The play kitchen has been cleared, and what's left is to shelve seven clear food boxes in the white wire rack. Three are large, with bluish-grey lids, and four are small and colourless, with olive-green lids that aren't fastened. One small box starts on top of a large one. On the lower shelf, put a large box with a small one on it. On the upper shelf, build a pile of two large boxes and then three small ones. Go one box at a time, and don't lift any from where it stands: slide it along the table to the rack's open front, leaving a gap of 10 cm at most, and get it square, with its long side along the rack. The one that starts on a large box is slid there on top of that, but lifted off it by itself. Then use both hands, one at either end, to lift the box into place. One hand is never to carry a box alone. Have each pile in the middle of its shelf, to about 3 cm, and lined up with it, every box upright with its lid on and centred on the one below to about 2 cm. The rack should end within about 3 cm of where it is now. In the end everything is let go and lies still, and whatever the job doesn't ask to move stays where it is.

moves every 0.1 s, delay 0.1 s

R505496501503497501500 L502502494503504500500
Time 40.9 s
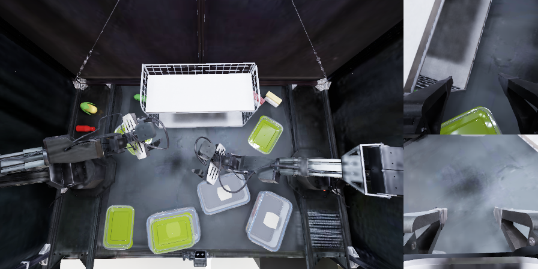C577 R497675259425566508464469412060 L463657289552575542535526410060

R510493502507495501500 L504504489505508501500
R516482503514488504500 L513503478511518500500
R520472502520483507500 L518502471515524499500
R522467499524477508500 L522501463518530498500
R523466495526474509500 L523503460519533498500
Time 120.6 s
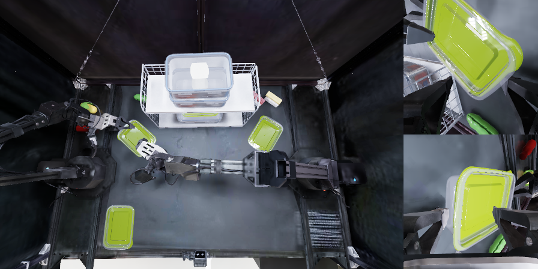C577 R444683279437567539556574463056 L427681296568572491429569512060

R548471499499505502500 L548501455497497497500
R551473500499505502500 L550501458497497497500
R553473504499504503500 L553500463497497498500
R553475504500503503500 L556499467498497498500
R553477504500501504500 L559497471499498497500
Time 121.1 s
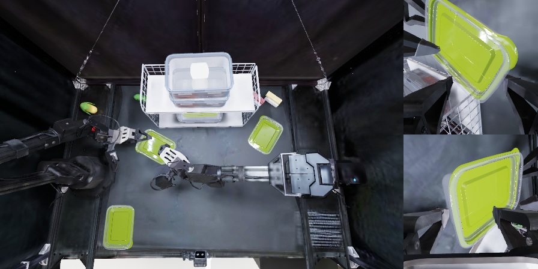C577 R468684273444572541557570456056 L447681284571570496430571506060

R552478503500500504500 L561496474499500497500
R552479505500499504500 L564494478499501496500
R552480507500499504500 L565492481500502496500
R552483507500499504500 L566492482500504496500
R551485505500498504500 L567491483500506495500
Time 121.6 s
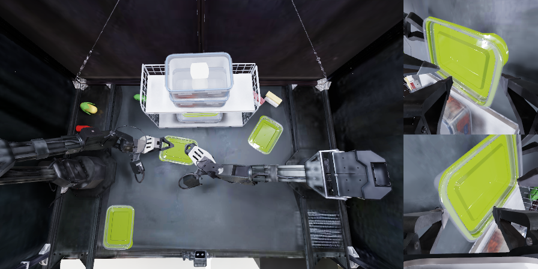C577 R494684275446573542557568454056 L470682276572570497430572503060

R546486502500496504500 L562490484500507495500
R540489499500495503500 L556488486501508495500
R526489497500496503500 L542489489501506496500
R516490497500497503500 L531489491501506496500
R506491496500497503500 L521489492501504496500
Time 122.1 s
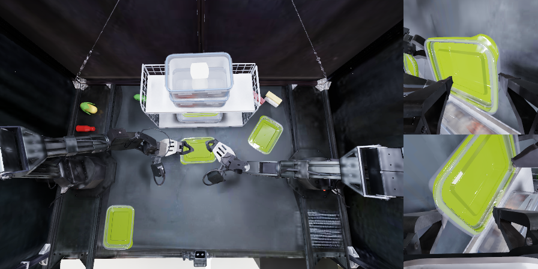C577 R514683278445572541557569456056 L489682272573568492432573507060

R499490495500498503500 L515489493501503496500
R496490495500499503500 L512489493500503497500
R495490495499499503500 L511489494500502497500
R495490494499498503500 L511489495501503497500
R495490494500498503500 L511489495501502496500
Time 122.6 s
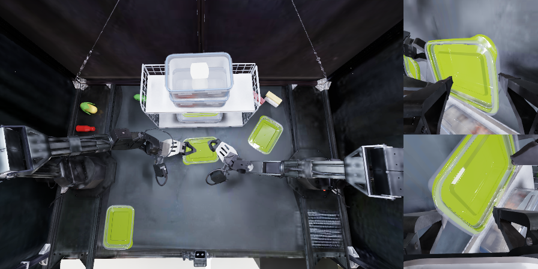C577 R515683278445572541557569456056 L491682271573568491432573508060

R495490494500498503500 L511489495501502496500
R495490494500498503500 L511488495501502496500
R495490494499499503500 L510489495501502497500
R495490495499499503500 L510489495501502497500
R494490494499498503500 L510489495501502496500
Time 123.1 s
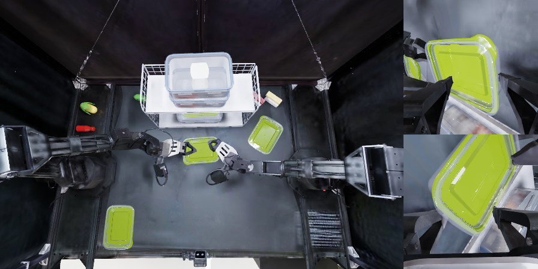C577 R516683278445572541558569456056 L491682271573568492432573508060

R494490494500498504500 L510489495501502496500
R493490494500498504500 L509489495500502497500
R494490493499498503500 L509490494500502497500
R493490493499498503500 L509489495500502497500
R494490493499498503500 L509489496501502497500
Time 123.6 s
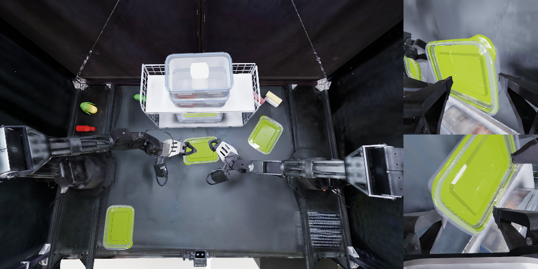C577 R516683278445572541558569456056 L492681271573568491432573508060

R494490494500499503500 L509489496501502496500
R493489495500499503500 L509489497501502496500
R493490494500499503500 L509490496501502497500
R493490493500498503500 L508490496501502497500
R493490493500498503500 L508490496501501497500
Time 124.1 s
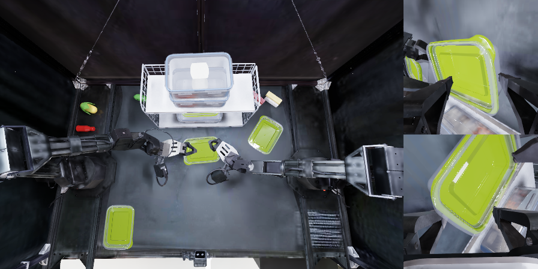C577 R516683278445573542557569456056 L492681271573568491433574508060

R492489493500498504500 L508490496501501497500
R493490494499498503500 L508490497500502497500
R492490493499498503500 L508490496501502497500
R493490493500498503500 L508490495501502497500
R493489494500498504500 L508491497501501497500
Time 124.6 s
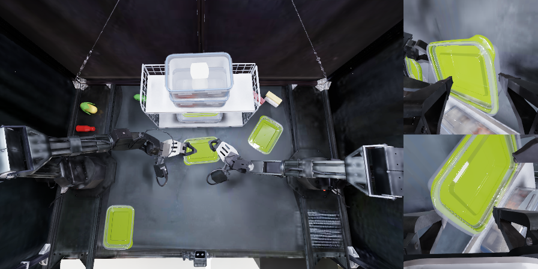C577 R516683278445573541558569456056 L492681271573568491433574508060

R492489494500498504500 L507491497501502497500
R493490493499499504500 L508490497500502497500
R493490493499499503500 L508490496500502497500
R493490493499498503500 L508490497501501497500
R493490493499498503500 L508490498501501497500
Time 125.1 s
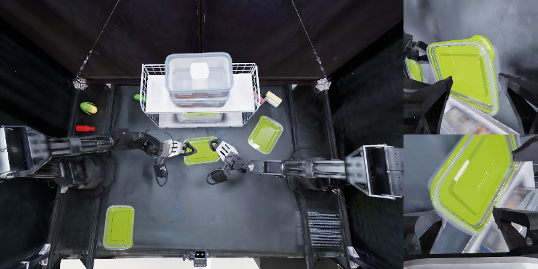C577 R516683278445572541557569456056 L492681271573568491433574508060

R493489494500498503500 L507491497501501497500
R492489493500498504500 L507491497501501497500
R492489493500498504500 L507491498
R492489493499498504500 L508491497501502497500
R492489493499498503500 L507491496501502498500
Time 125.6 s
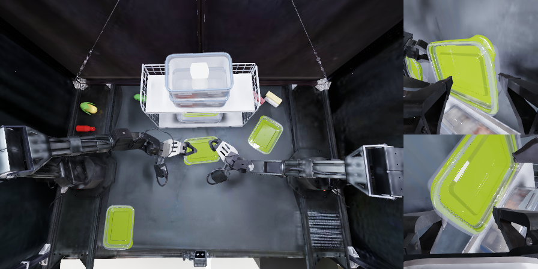C577 R516683278445572542558569456056 L492681271573568491433574508060

R492490493499498503500 L507491496500502498500
R492489493500498504500 L507491497501502497500
R492489494500499504500 L507490497501502497500
R492489494500499504500 L507491497501501497500
R492489493499498503500 L507491496500501497500
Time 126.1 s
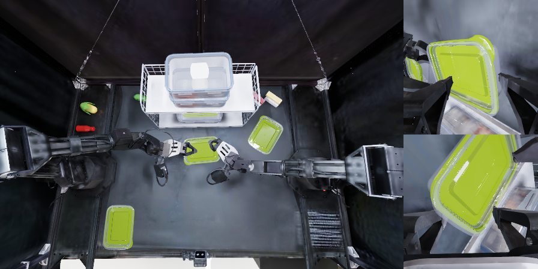C577 R516683278445572542557569456056 L492681271573568491433574509060

R492490493499498503500 L508491497500501497500
R492490493499498503500 L507491496501502497500
R491489493500498504500 L506492496501502497500
R491488493500498504500 L506492496
R491488493500498504500 L507491496
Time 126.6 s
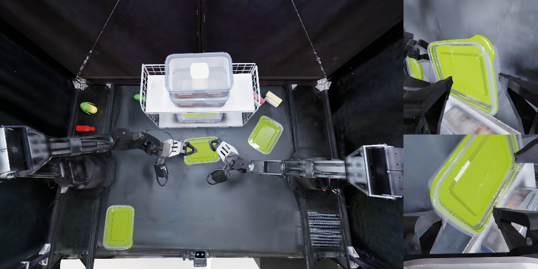C577 R516683278445573541558569456056 L492681271573567491433574508060

R491489493499498504500 L507492496
R491489493499498504500 L506492496
R490485491499498504500 L508484497500501497500
R490480489499497505500 L509476498501501496500
R486464489499497506500 L509462500502501495500
R484452489499497506500 L509451501503501495500
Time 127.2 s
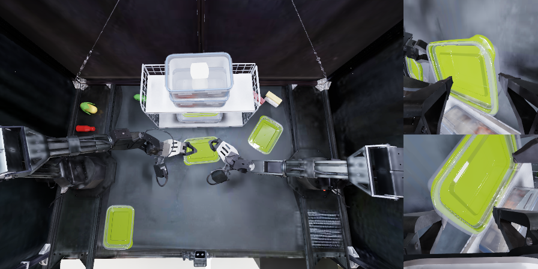C577 R516681278445572541558569457056 L492679271573568491433574507060

R485438489498498507500 L508438503503501495500
R486429488498498507500 L509429506504501494500
R487421488497499507500 L508420506504502494500
R488418488497499507500 L508416505505502494500
R488415488497498508500 L507413503505502494500
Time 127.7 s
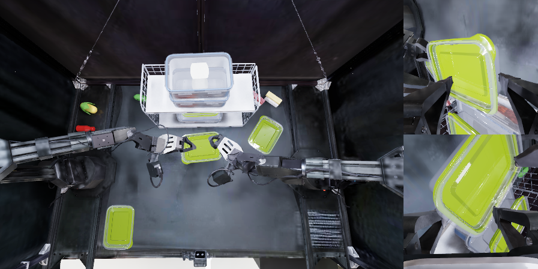C577 R515660278445572541559569458056 L492658271574567490433574504060

R489415488497498507500 L507413502505502495500
R489415488497498507500 L507413502504502495500
R489415488497498507500 L507413502504502494500
R490416489497498506500 L506413501503502494500
R490417489498498506500 L506413500502501494500
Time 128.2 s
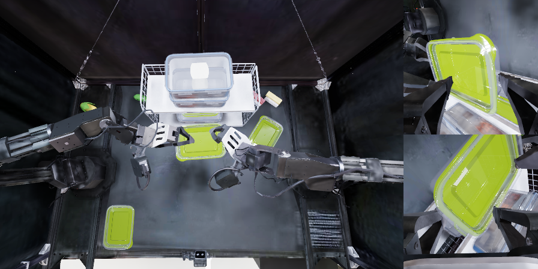C577 R515630278445573541559569458056 L491627272573567489433574507060

R490420492498498506500 L506417502502501494500
R489423495498497505500 L507420504502502494500
R489435505498498504500 L507430513501503495500
R489443514498498504500 L507438521500503496500
R488460527498498504500 L507454532500503496500
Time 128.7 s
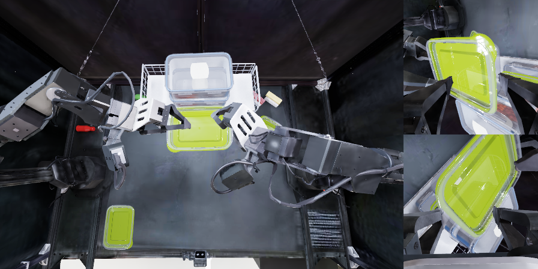C577 R515599281444572540558569458056 L491597276574566489435575510060

R487473535498498504500 L507467539500503495500
R485485543498498505500 L508480545500503495500
R484490546498497505500 L509485547500504495500
R483494544498496506500 L510490545500504496500
R482496541498496506500 L511491541500504495500
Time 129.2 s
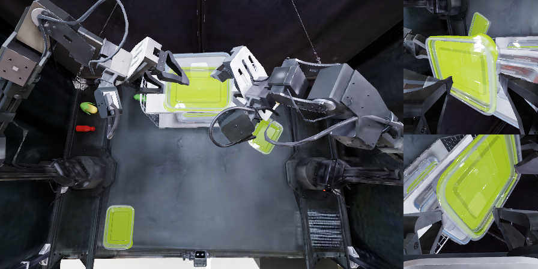C577 R514592303444572540558569457056 L491590299574566489435575510060

R481499530498496506500 L512495530501504495500
R481502523498495506500 L513497522501504495500
R481507509498495505500 L514502508500505495500
R482510500498496505500 L514506498500505496500
R484509492499496505500 L512503490501504495500
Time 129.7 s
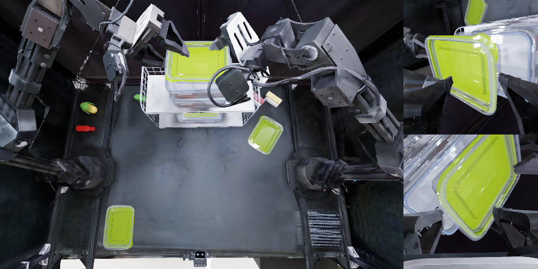C577 R513595320443572540558569456056 L490593317574566489435575510060

R487509489499496504500 L512502487500504496500
R489503488499496504500 L511496485500503496500
R490497487499497504500 L509491484501503495500
R490495488500497504500 L509489484501503495500
R490495487500497504500 L510489483501504495500
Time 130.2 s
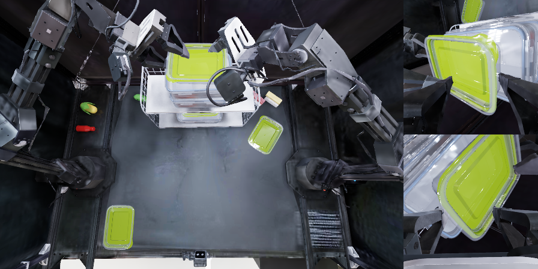C577 R513599322444572540558569456056 L490597319574566489434575509060

R490494487500497504500 L510489484501504496500
R490493487499497504500 L510487484501504496500
R490494487499497504500 L510488484501503496500
R490493487499497505500 L510488484501504496500
R489494486499497504500 L510489484501504496500
R489493486499497504500 L510488484501504496500
R490493486499497504500 L510488484501504496500
R492492489500497504500 L509487486501503496500
R494492492500498504500 L507487488501502496500
R500488495501499503500 L502484491502501496500
R506483499501500503500 L497482493502501497500
R515483499502500503500 L488480492502501496500
R523483499502501502500 L479479492502500496500
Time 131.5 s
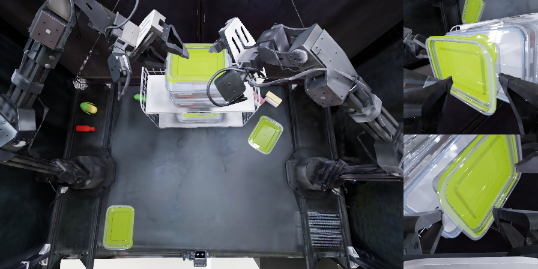C577 R513600322444573540558569456056 L490597318574566489435575510060

R535487498508503502500 L474478478501499490500
R542494497513505502500 L473480465500499485500
R552498500524507502500 L483483446499498477500
R559504505531509501500 L491490435497496472500
R564512511536506499500 L505503439494493472500
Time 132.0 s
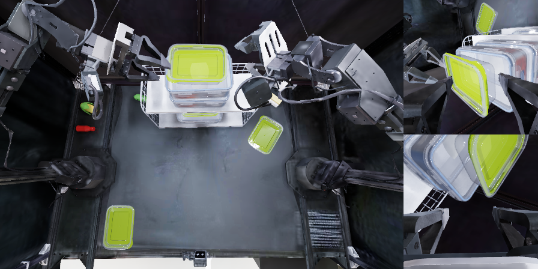C577 R532597324448562559554577466056 L480592305585551488450586508060

R564521516537503496500 L515513446492491473500
R559534517535497493500 L532530463490488480500
R554544516532493489500 L542540476489486485500
R534551505523485488500 L553545486491485493500
R517556496516478487500 L559547492491484500500
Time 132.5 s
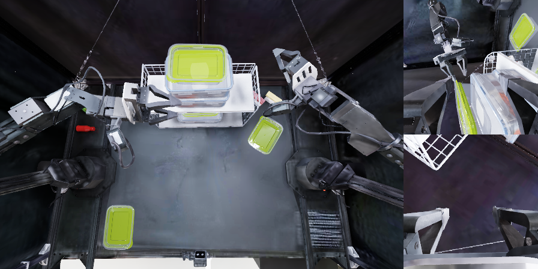C577 R558607330453530583558581504056 L489601287598521497479598496060

R516561495506481487500 L562549494493485505500
R522564498499488487500 L562548492495487508500
R519563496493489488500 L564542486497490509500
R512560492490486490500 L565540480498493509500
R507557486486483491500 L563540483500490509500
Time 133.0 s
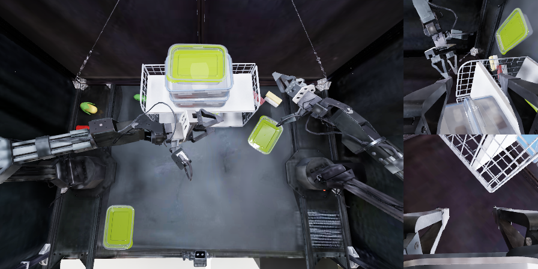C577 R569633330439533572570566528056 L519627283594532515471594482060

R506556483483481492500 L561541487502487510500
R507554479479480493500 L560540485503486509500
R507550477476479494500 L560539478503488507500
R509545474473478493500 L556536477503488507500
R512543471471477493500 L552534479502488507500
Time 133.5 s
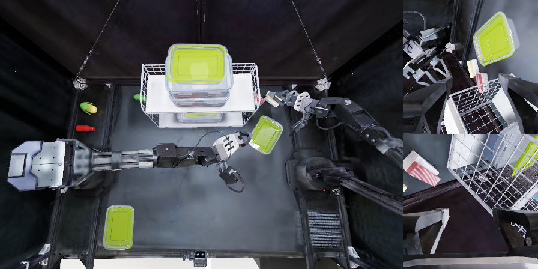C577 R572653324429554544569566530056 L543649277583546531459588478060

R515536471472477493500 L543526485499488506500
R516530473473479493500 L536520489497488504500
R515522478477482493500 L527510495497490502500
R514517481480484493500 L521502499497492501500
R511511487485489495500 L515492499498494500500
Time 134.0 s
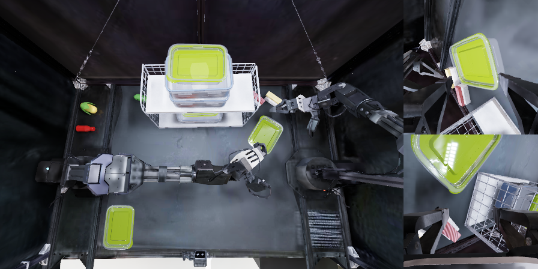C577 R579669312431572492568569525056 L560670272568558544451581468060

R507507491489492497500 L511486500499496498500
R503503496494496498500 L508481497500499497500
R501500498497498500500 L506478497500500496500
L506477495501501496500
L505477497501501496500
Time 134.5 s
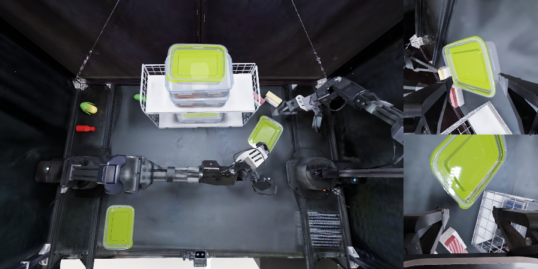C577 R581672310435573477569568523056 L562673273564561547451579464060

L505477497501501496500
L505477496501501496500
L505477495501501496500
L505477496501501496500
L505477496501501496500
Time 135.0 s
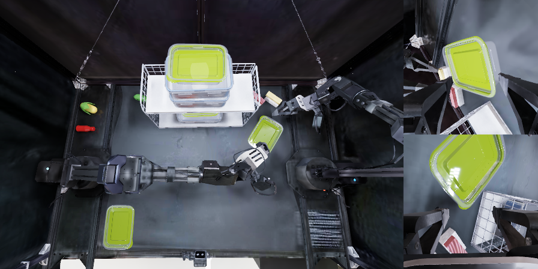C577 R581672310435572477569569523056 L562673273564561547451579463060

L505477496501501496500
L505477496501501496500
L505477496501501496500
L505477497501501496500
L505477497501501496500
L505477496501501496500
L505477496501501496500
L505477496501501496500
L505477496501501496500
L505477497501501496500
L504479496501501497500
L503483498
L503483498
L502484497
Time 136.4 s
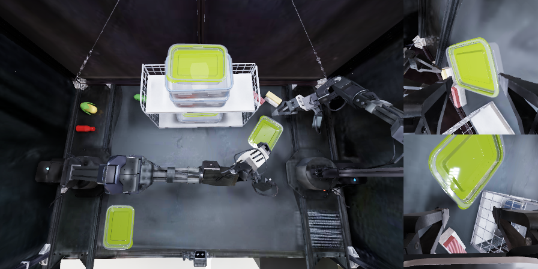C577 R581672310435572477569569523056 L563671272565560547452580464060

L502487497
L502487497
R499505499 L502490499
R500510497 L502493499
R499520495500500499500 L503504503500499498500
R499527492499500498500 L502514506
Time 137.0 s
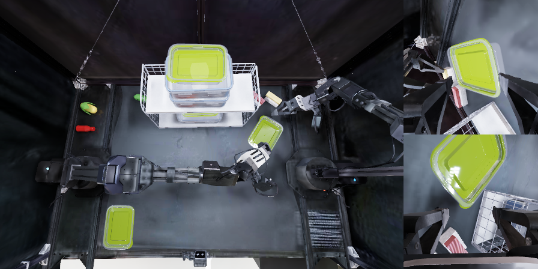C577 R581673310435572477569569523056 L564671272565560547452580464060

R497526490 L504517508
R495522489 L506513509499499499500
R493512487500499499500 L507504513
R492505486 L507496516
R492501486 L506493517
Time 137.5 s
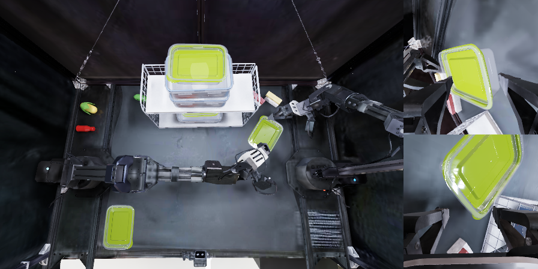C577 R580681308436574478570568523056 L566678273565560546453580463060

R492499486 L506493518
R492500487 L504493518
R493500487499499500500 L503492519500498499500
R494500488498498500500 L500492523501497499500
R495501487497498500500 L499492526501496499500
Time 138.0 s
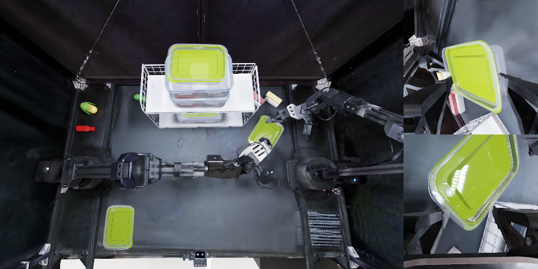C577 R578681305436574478570568524056 L568678278565560546453580463060

R494501487497497500500 L498489531502496498500
R493501485497497500500 L496489537502495498500
R493501484497497500500 L496489539502495498500
R493501484496497500500 L495489542502495498500
R493501484497496500500 L495489542503495498500
R493501484497496500500 L495489541502495499500
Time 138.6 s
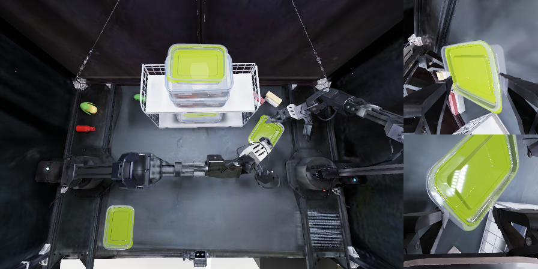C577 R578681305436574478570567523056 L568678278565560547453580463060

R493501484497496500500 L494489541502495499500
R492501484497497501500 L494490541502494499500
R492501484497497500500 L495489540502494498500
R492501484496497500500 L495488541502494498500
R493500484497496500500 L495488539502495498500
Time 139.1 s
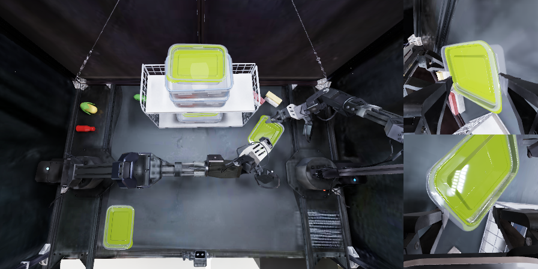C577 R578681304436574478570567523056 L568678278565560547452580463060

R493501484497496501500 L495489541502495498500
R493501484497496501500 L495490537502495499500
R493502484497496501500 L494490533502496500500
R495502489498497501500 L496490519501497500500
R497501494499498500500 L498489506500499499500
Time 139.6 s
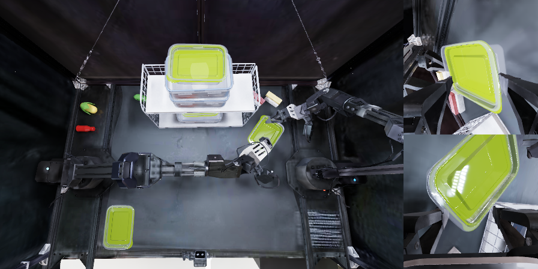C577 R578681304437574478570567523056 L568678278565560547452580463060

R501501500 L497486498
R505501506499500500500 L496481490500500498500
R507501509 L495483488
R507500509 L496484487500501497500
R503500502 L499494493
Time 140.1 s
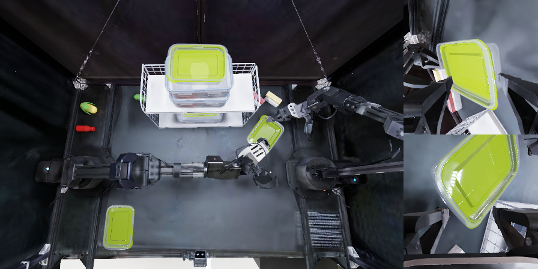C577 R579681306436574477570568523056 L565679277563562547451579463060

R499500496 L502499500500500498500
R496500491 L504496508
R494500488 L505495512
R492500487500498500500 L504495517
R492500487 L503494520
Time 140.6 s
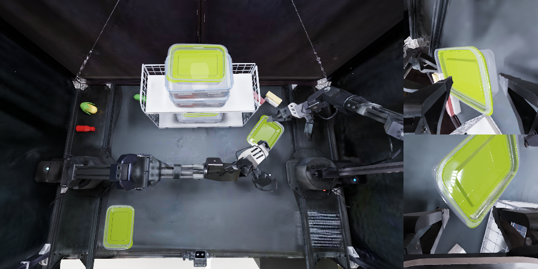C577 R579681306436573477570568523056 L566680276564561546451579463060

R493501486 L501493525501497499500
R494500487499498500500 L500492526501496499500
R494501486497497500500 L498490528501496499500
R493501484496496500500 L496490536502495498500
R493501484496497500500 L496490538502495498500
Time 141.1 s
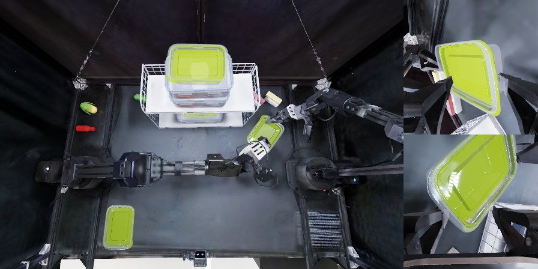C577 R578681304436574477570567524056 L567680280563561547451579462060

R493501483496496500500 L495490541503495499500
R493501483496496501500 L495488541503495498500
R493501483496496501500 L495488540502495498500
R493501483496496501500 L495489540502495498500
R492501483496496501500 L495488540502495498500
R493501483496496500500 L495488540502495498500
R493501483496496501500 L495489541502495499500
R493501483496496501500 L495490540503495499500
R493501483496496501500 L495488540502494498500
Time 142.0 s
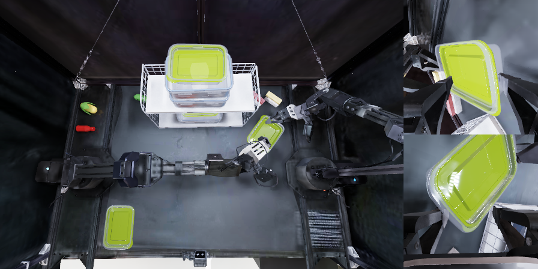C577 R578681304437574477570567523056 L567680280564561547451579463060

R491502480496497501500 L493481534502494497500
R489502478496498501500 L491477529502495497500
R483502469496499501500 L481477522501494498500
R477503462496501501500 L473478515500493499500
R469502456496504501500 L462479510499493500500
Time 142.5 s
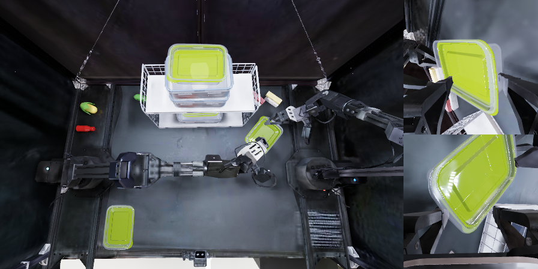C577 R577681303436573479570568522056 L565681279562562548452578461060

R464502453497506501500 L455480505499494501500
R458502454497507501500 L448482504499495501500
R456502457497508501500 L445483505499495501500
R453502461498508501500 L443486508499496500500
R452501464498507502500 L442487509
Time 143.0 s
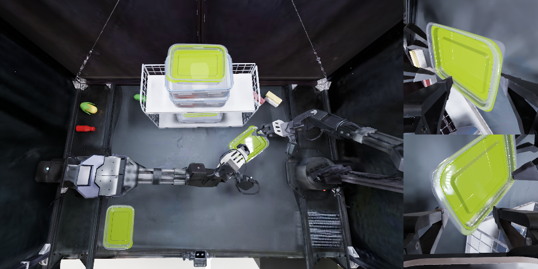C577 R560681289432572489572569511056 L543681272555568548450573454060

R448500468498505502500 L442488511500499499500
R445499472498504502500 L442489511
R442499473499502502500 L442490513
R439497476 L442492514502500499500
R437496475499498503500 L443492513502502499500
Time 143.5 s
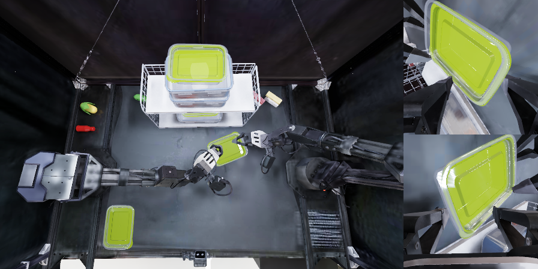C577 R539682282430571497571570504056 L517682271554569548450572452060

R437495475499496503500 L443494512502502499500
R441494476499494503500 L449494513502502499500
R446493476499493503500 L454495513
R459492479499494503500 L468495512502501498500
R469492479500493503500 L479495510
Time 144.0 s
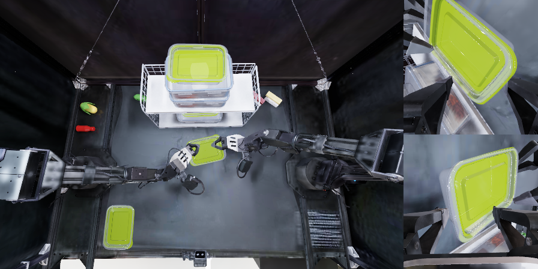C577 R520682278430571496571570503056 L496682272555569546448572454060

R479491482500495503500 L489495508
R485491483500495503500 L495495507
R488491484500496503500 L499495507
R489492485499496503500 L500495506
R489492485500496503500 L500495506
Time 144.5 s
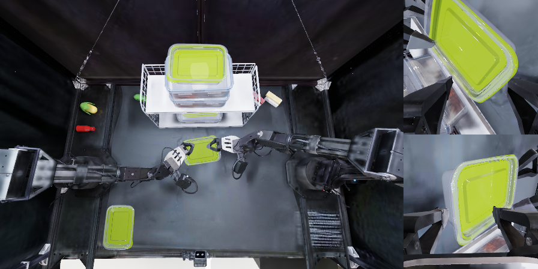C577 R515683277430571495571571505056 L491682273556569546448573455060

R488491485500496503500 L500495506
R489491485499496503500 L500495506
R489491485500496503500 L500496505
R489491485500496503500 L500495505
R489492483499498503500 L499496506500501499500
R489493481498500503500 L498497507500503500500
R490492480498503504500 L499497507500506500500
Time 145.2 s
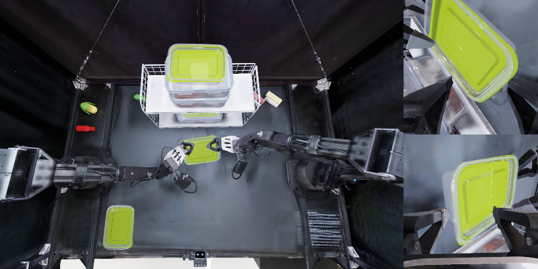C577 R514683277429571496570571504057 L490682274556569546447573456060

R491490478499503504500 L500497506501507499500
R490484480499502504500 L503492505501506499500
R490479480499499504500 L504487503501504498500
R489467483499498505500 L507474500500502497500
R487456485501497505500 L509463499500501496500
